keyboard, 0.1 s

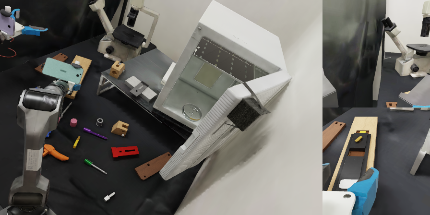R -172 806 859, 4 50 86, 100 -1 -4, 75. L -392 633 1030, 35 -11 93, 93 -2 -36, 148. Camera 867, 26 66 71, 93 -37 0

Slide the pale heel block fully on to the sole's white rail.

R> r1 s1
